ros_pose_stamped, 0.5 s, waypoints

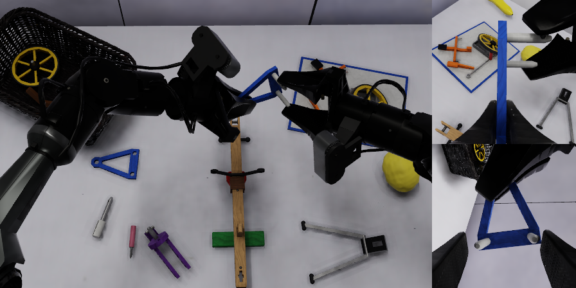R 397 -89 266, 50 82 -29, 27 17 95, 59. L 396 -24 244, 26 -76 -60, -86 -47 22, 6. Camera 28 14 931, 40 0 -92, 1 -100 0
right_pose: {position: {x: 0.3969, y: -0.0887, z: 0.2656}, orientation: {x: 0.269, y: 0.756, z: 0.585, w: 0.120}}
right_gripper: {position: 0.0591}
left_pose: {position: {x: 0.3959, y: -0.0243, z: 0.2436}, orientation: {x: 0.793, y: -0.414, z: 0.323, w: 0.310}}
left_gripper: {position: 0.0055}

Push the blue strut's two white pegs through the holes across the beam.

right_pose: {position: {x: 0.3500, y: -0.0830, z: 0.3002}, orientation: {x: 0.196, y: 0.787, z: 0.538, w: 0.231}}
right_gripper: {position: 0.0335}
left_pose: {position: {x: 0.3959, y: -0.0241, z: 0.2443}, orientation: {x: 0.793, y: -0.414, z: 0.323, w: 0.310}}
left_gripper: {position: 0.0000}
